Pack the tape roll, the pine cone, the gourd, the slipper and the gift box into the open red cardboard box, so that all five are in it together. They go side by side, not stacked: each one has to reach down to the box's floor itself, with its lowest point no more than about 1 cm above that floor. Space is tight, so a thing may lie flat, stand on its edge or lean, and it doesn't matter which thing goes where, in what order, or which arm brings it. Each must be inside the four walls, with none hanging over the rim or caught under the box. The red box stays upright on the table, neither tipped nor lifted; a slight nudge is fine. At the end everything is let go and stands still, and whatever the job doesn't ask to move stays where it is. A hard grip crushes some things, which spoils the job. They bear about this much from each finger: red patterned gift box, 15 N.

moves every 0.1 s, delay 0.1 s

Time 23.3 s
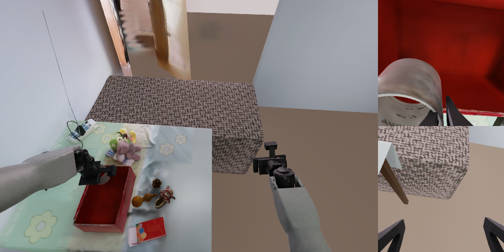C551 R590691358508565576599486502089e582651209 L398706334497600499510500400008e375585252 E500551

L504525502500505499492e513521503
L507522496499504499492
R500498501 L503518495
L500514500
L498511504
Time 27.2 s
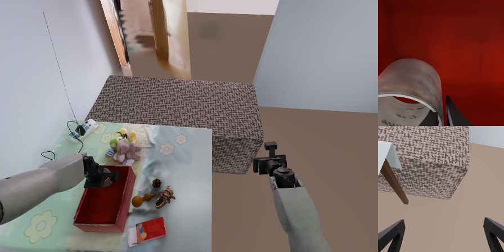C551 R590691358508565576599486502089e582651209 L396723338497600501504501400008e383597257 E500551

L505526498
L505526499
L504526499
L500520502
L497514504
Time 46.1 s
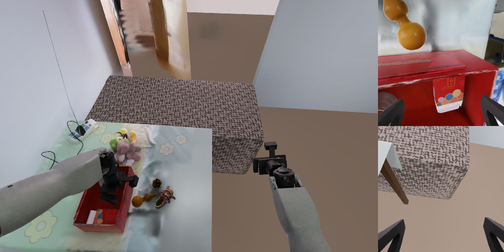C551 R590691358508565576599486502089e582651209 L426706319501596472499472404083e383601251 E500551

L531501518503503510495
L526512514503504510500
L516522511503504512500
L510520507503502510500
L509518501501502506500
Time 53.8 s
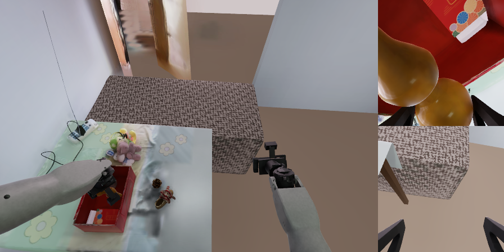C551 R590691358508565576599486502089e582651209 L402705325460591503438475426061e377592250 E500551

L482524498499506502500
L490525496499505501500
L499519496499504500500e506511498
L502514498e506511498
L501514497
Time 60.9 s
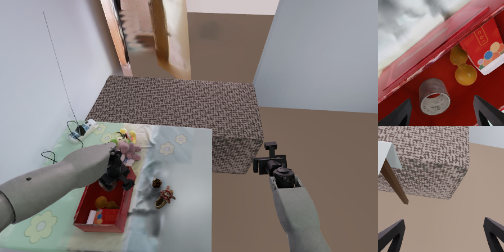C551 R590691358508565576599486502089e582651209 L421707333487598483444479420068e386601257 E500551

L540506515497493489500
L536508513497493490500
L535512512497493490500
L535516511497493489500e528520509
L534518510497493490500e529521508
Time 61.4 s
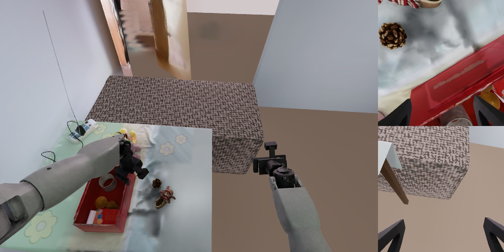C551 R590691358508565576599486502089e582651209 L437711341506597478451484414068e396608264 E500551

L535522506496494490500
L535523507497494489500
L532521507497494490500
L522512505498496493500
L518510505499497495500
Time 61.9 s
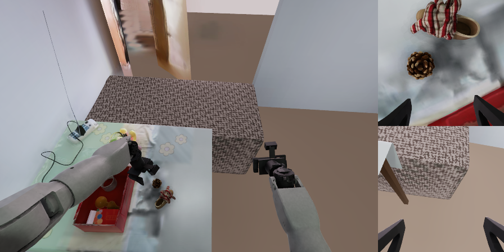C551 R590691358508565576599486502089e582651209 L451721345524594475458487410068e410617268 E500551

L517509506499496494500
L513510505499496495500
L515508503499498496500
L513507502499498496500
L512504502500498496500
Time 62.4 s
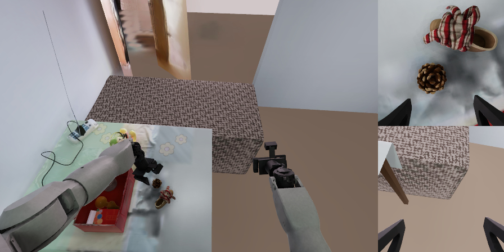C551 R590691358508565576599486502089e582651209 L456726347532592475462488408068e417620270 E500551

L510503502500498497500
L508504501499498497500
L508504502499498497500
L510503502500499497500
L509500502
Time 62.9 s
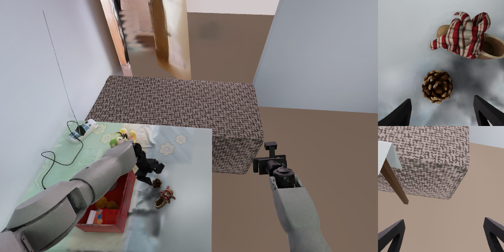C551 R590691358508565576599486502089e582651209 L459729348536590476464489407068e421621271 E500551

L506499501
L503498501
L503498501
L503498501
L503498501
L503498501
L502498500
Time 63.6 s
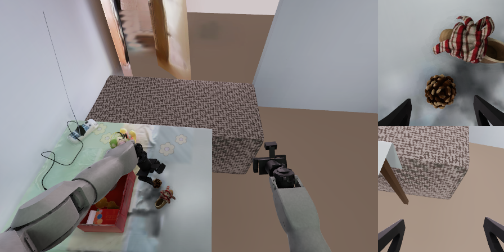C551 R590691358508565576599486502089e582651209 L460729348537590476464490407068e422622272 E500551

L501498500
L500498500
hold
hold
R500498500
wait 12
L500507499
L500517498
L501522497500500501500
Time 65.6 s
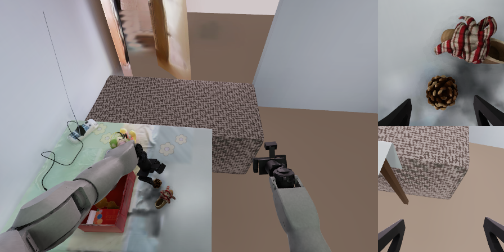C551 R590691358508565576599486502089e582651209 L460731349538589477465491407068e424622272 E500551

L504521497
L504521497
L504521498499501501500
L503512499499501502495
L506501503500501501495
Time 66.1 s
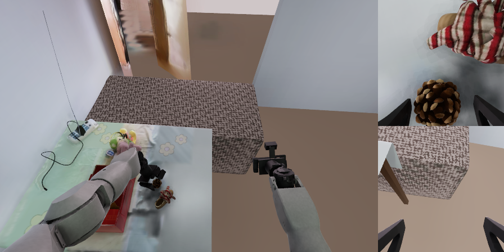C551 R590691358508565576599486502089e582651209 L460743346538589475465489407067e436625275 E500551

L505496504501501500490
L499496503501500500490
L496498501501500501490
L495498500500500501490
L498498500500500500490
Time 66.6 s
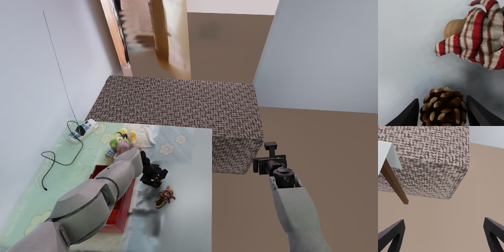C551 R590691358508565576599486502089e582651209 L462743347538590476465490407051e439625276 E500551

L501498500500500500490
L500499500500500500495
L501498500500500500495
L497487499500499500495
L495483499500499500505
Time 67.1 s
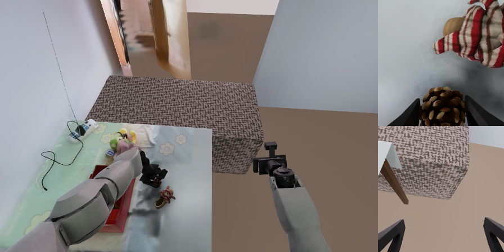C551 R590691358508565576599486502089e582651209 L462742347537590476465490407049e437625275 E500551

L486473497499498500500
L477469494498492500500
L480472495498492499500
L475472491497490500500
L482478492498492500500
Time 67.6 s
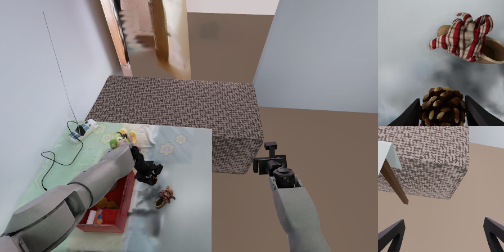C551 R590691358508565576599486502089e582651209 L456730346539589477473487404049e419622268 E500551

L485471490498490498500
L485479493498492499500
L480470490497490498500
L469464488496485499500
L465456484496483497500
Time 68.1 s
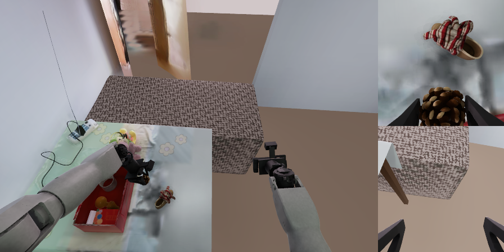C551 R590691358508565576599486502089e582651209 L450717342545587481490484402049e404618259 E500551

L453464482496482498500e459481462
L450472479496482498500e463482461
L457487476495485498500
L463498475496488498500
L469500482497489498500
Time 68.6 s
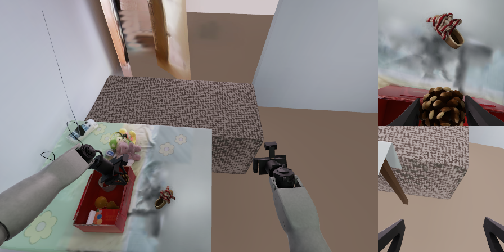C551 R590691358508565576599486502089e582651209 L429702335554584491519478404049e386610244 E500551

L473509484497490498500
L473518487498491499500
L479516492499493499500
L492521494499497499500
L501523499
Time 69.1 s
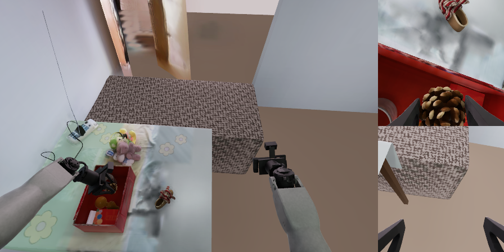C551 R590691358508565576599486502089e582651209 L417710328556583496533473409049e383610237 E500551

L508522502
L509514502
L507510502
L504508503
L502508503
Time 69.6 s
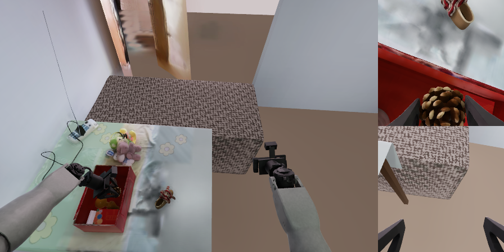C551 R590691358508565576599486502089e582651209 L419719328558582496533473410049e388615239 E500551

L503507502
L505506502
L506505501
L505505502
L504505502
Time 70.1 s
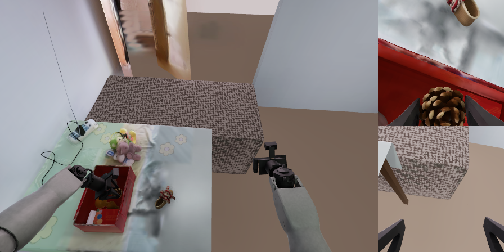C551 R590691358508565576599486502089e582651209 L419723328557582496533473410049e391617240 E500551

L503502502
L503499502
L502498502
L501498502
L501498501
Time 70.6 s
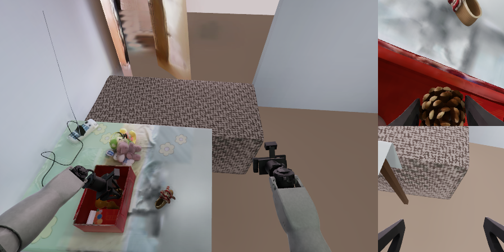C551 R590691358508565576599486502089e582651209 L420724328557582496533473410049e392618241 E500551

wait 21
L499510500500501500507
L497522501
L501528501
L506528500
L506524500
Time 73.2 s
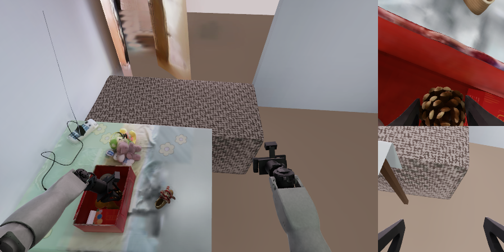C551 R590691358508565576599486502089e582651209 L418733328557582496532474409049e398622245 E500551

L505522499
L504513493
L504506489
R500498501 L503500492
L496499494
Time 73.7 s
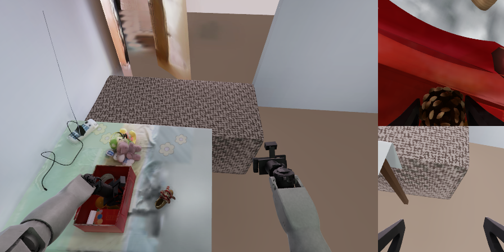C551 R590691358508565576599486502089e582651209 L422741327558581497531474408049e405626248 E500551

R500498500 L497499496500500500514
L497499497500500500511
L496499497499499500506
L498498499
L499498500
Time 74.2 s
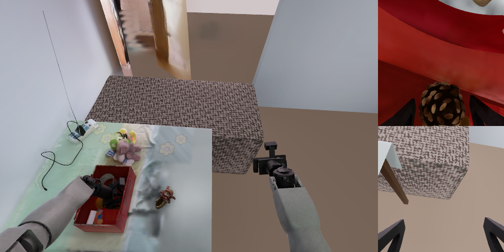C551 R590691358508565576599486502089e582651209 L421741325558581496531474409059e404625247 E500551

L499498500
L496487503
L494476506
L489460507
L485450507
L488445504501497502500
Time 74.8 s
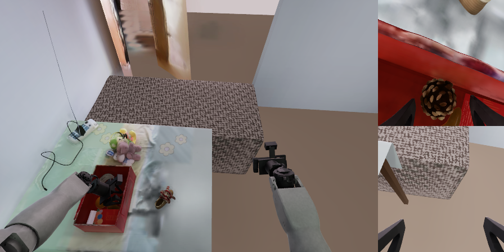C551 R590691358508565576599486502089e582651209 L420732327558581495531473409059e397621243 E500551

L492464501501496503500
L498463495501496504500
L518463493501492506500
L539458491501490505500e479483468
L539474491501491505500e491495476
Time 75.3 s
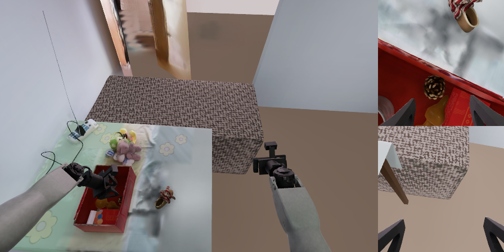C551 R590691358508565576599486502089e582651209 L421711328551586504543478412059e383611233 E500551

L541491488499493504500
L543502485498495503500
L532501491499497501500
L531503495500497501500
L532507496500494503500
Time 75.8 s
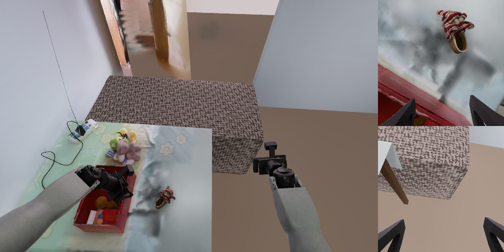C551 R590691358508565576599486502089e582651209 L437707325543589510554483418059e382612226 E500551

L537508496500493503500
L534506493499497500500
L531512494499497500500
L528518496499494502500
L528522496499493503500
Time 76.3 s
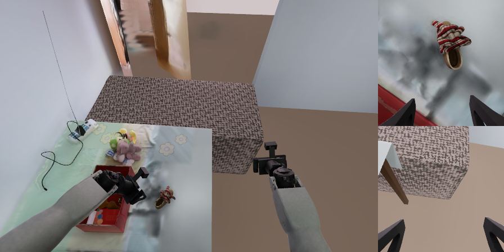C551 R590691358508565576599486502089e582651209 L450712324537592515563487423059e389619225 E500551

L528515495499496501500
L523513496499497500500
L516513498499497501500
L512513499499497502500
L513510499500497501500
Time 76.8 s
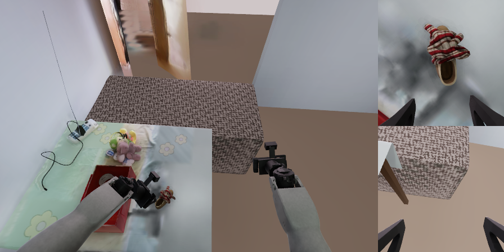C551 R590691358508565576599486502089e582651209 L459720323532593516569488429059e397627224 E500551

L512507499e506503503
L510507497499499500500e503500504
L506505499
L504502503500498501500
L506501504
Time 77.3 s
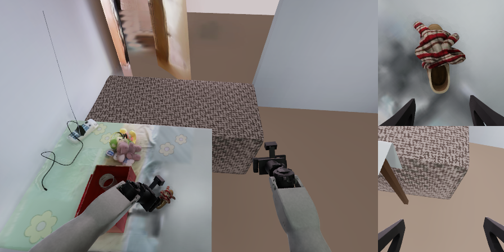C551 R590691358508565576599486502089e582651209 L463725321530594516571489430059e400630225 E500551

L510503501500498500500
L507502500
L505500499e498496504
L502499500e496495504
L499498501
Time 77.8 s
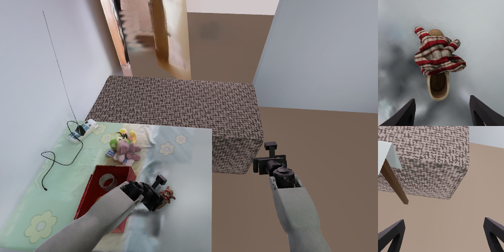C551 R590691358508565576599486502089e582651209 L466726321529594517573489432059e402631225 E500551

L498496504
L499497503
hold
hold
hold
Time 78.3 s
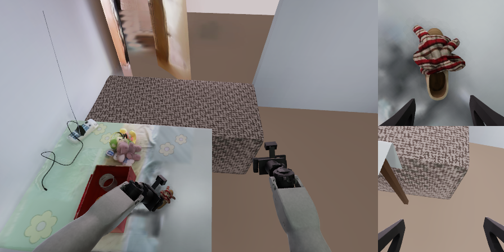C551 R590691358508565576599486502089e582651209 L466726321529594517573489432059e402631226 E500551

L500498501
L500498500
L500498500
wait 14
L498504501499500501500
L496509501
L498515501499500501500
L503518500
L507520498
L508520498e509503508
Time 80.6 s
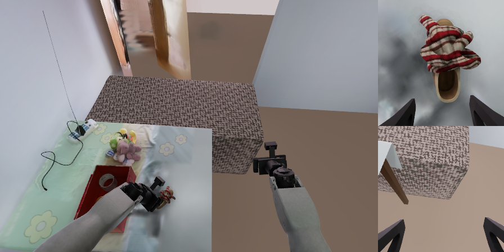C551 R590691358508565576599486502089e582651209 L463733322527595516573490433059e404632227 E500551

L506520499e509503509
L504518501
L504509503500500500495
L504501502500500500495
L503498501500500500490
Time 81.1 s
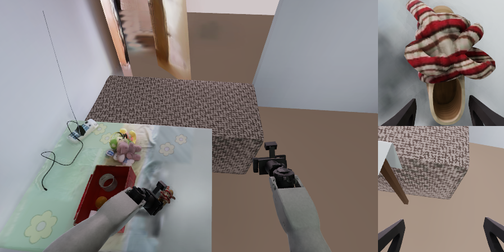C551 R590691358508565576599486502089e582651209 L464742321527595515573490433056e407634230 E500551

L503498501500500500490
L503498501500500500490
L503498501500500499490
L502498501500500499490
L501498500500500500490
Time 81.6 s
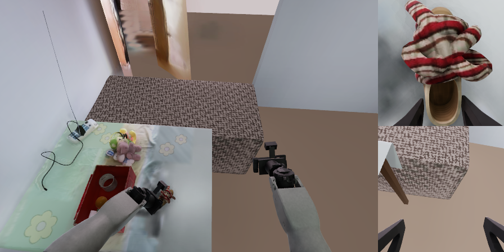C551 R590691358508565576599486502089e582651209 L465742321528595515573489433041e408634230 E500551

L501498500500500500495
L501498500500500500495
L495483500500500500495
L490467501500500500505
L479455504502499500500
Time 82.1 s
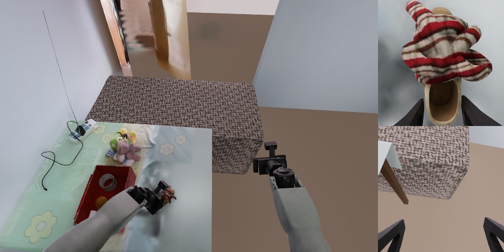C551 R590691358508565576599486502089e582651209 L466739321528595515573489432041e406633229 E500551

L465452506503496501500
R500498500 L461452504503496502500
L464454499502497502500
L464458499502497501500
L461461500502497500500e466464493
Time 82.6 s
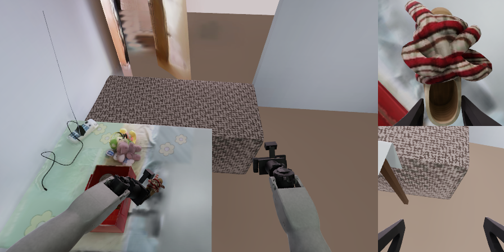C551 R590691358508565576599486502089e582651209 L452715325527594521576493436041e391622224 E500551

L458472502501497501500e469465497
L456478505502498502500
L460482506502498502500
L463487505502497501500
L463493502
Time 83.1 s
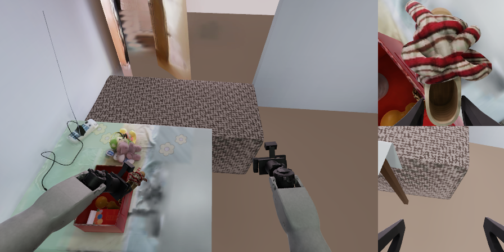C551 R590691358508565576599486502089e582651209 L433703327524593526579496439041e380609222 E500551

L463497501501498500500
L458499503501497501500
L458500505502497501500e489482500
L462500504502497501500e491484501
L463506505502497501500
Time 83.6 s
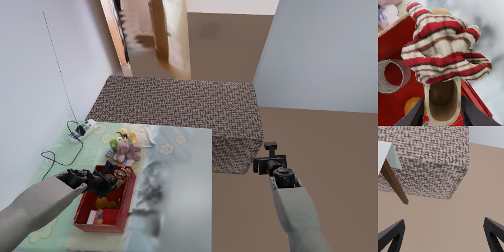C551 R590691358508565576599486502089e582651209 L416703329524593530581498442041e375603221 E500551

L466514504502497501500
L473514503
L491519502
R500498501 L503522503501499499500
L508523502
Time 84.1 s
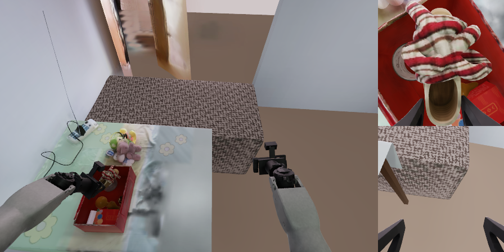C551 R590691358508565576599486502089e582651209 L402710331521592533584500446041e375604221 E500551

L507516499
L504511501
L502509503
L501507505
R500498500 L502506504
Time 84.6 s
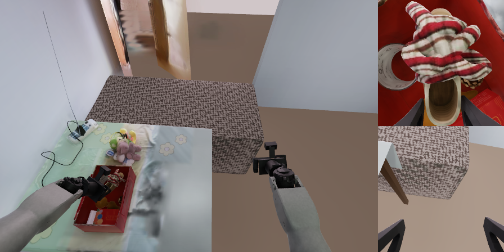C551 R590691358508565576599486502089e582651209 L405719331522592533584499446040e380610223 E500551

L503505503
L504506501
L503506501
L502505501
L502502502
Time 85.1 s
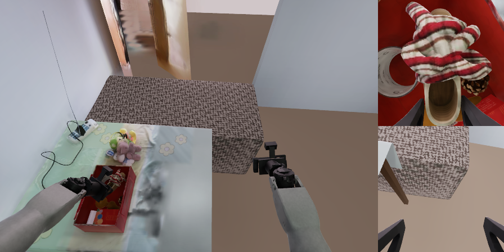C551 R590691358508565576599486502089e582651209 L407722332522592533584500446040e382612224 E500551

hold
hold
hold
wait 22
L501508499501498501507
L502517499501496501500
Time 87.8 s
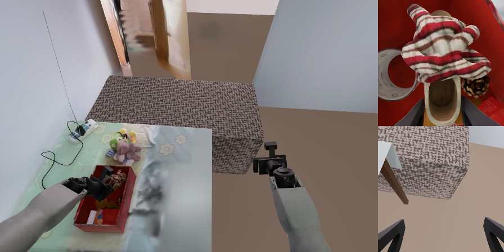C551 R590691358508565576599486502089e582651209 L407723333521592534584500446040e384614225 E500551

L504524498500497500500
L507526498
L504525498
L502522502
L499515500
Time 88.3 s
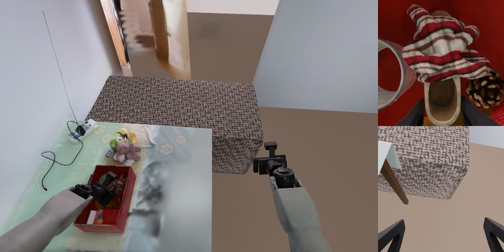C551 R590691358508565576599486502089e582651209 L407736331520592534586501448040e389619226 E500551

L495509497
L497504496
L497501497
L499499499500500500514
L499499499500500500511
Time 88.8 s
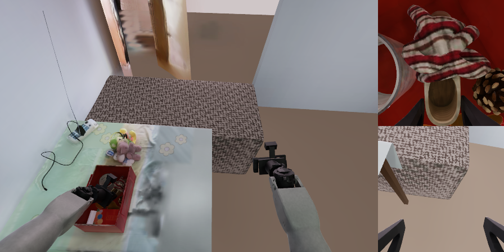C551 R590691358508565576599486502089e582651209 L406740331520592535586501449042e392622228 E500551

L500499500500500500505
hold
hold
hold
L497490499
L495481499
